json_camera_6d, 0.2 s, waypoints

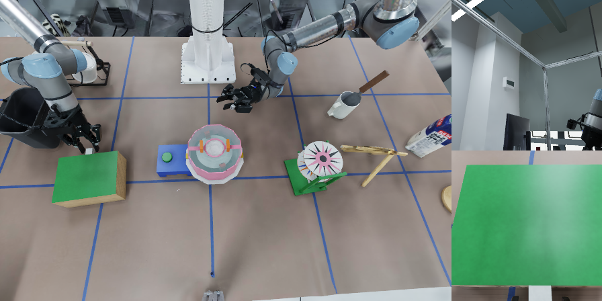R -495 -6 793, 2 75 66, -99 13 -11, 46. L -9 -167 762, -72 35 -60, -60 -74 29, 36. Camera 823, 4 -41 -91
{"right": {"position": [-0.495, -0.006, 0.793], "rotation": [0.165, 0.647, -0.744, -0.986, 0.126, -0.109], "gripper": 0.046}, "left": {"position": [-0.009, -0.167, 0.762], "rotation": [0.345, -0.574, -0.743, -0.603, -0.742, 0.293], "gripper": 0.036}}

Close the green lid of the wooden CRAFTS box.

{"right": {"position": [-0.495, -0.033, 0.768], "rotation": [0.165, 0.648, -0.744, -0.986, 0.127, -0.108], "gripper": 0.046}, "left": {"position": [-0.009, -0.167, 0.762], "rotation": [0.342, -0.577, -0.742, -0.604, -0.739, 0.297], "gripper": 0.036}}
